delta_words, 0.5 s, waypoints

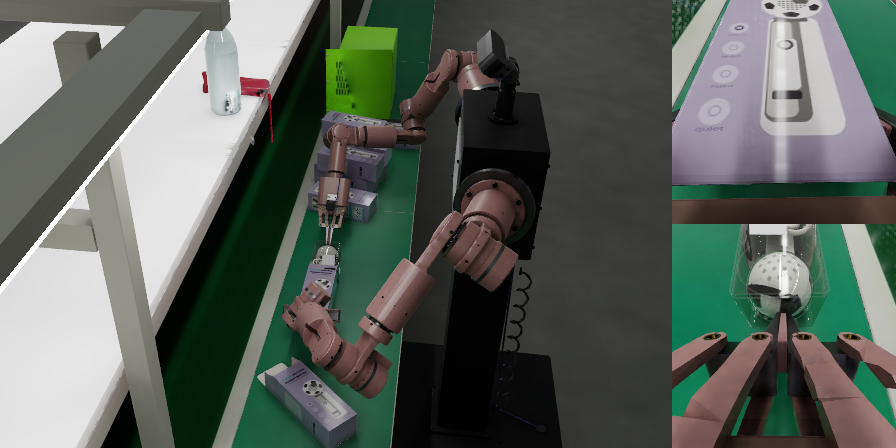R -21 1250 1727, -10 71 -69, -99 0 15, 0. L -53 1269 1459, 11 60 79, 99 0 -14, 78. Camera 1291, 0 56 83, 100 0 0

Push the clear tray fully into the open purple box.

R left 3 up 18 near 20 tipaway 3 open 1 L right 1 up 7 near 3 tipaway 2 close 3
